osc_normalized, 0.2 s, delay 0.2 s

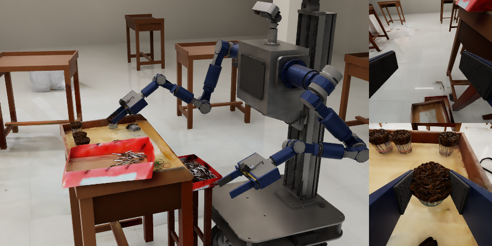R 643 -339 65, 83 8 -55, 9 -100 -1, 43. L 386 408 28, 93 2 -37, 0 -100 -4, 86. Camera 984 1616 759, -32 -88 -34, -94 34 0

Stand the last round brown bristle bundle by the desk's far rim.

[0.006, 0.003, 0.005, 0.000, 0.000, 0.000, 1.00, 0.000, 0.000, 0.000, 0.000, 0.000, 0.000, -1.00]
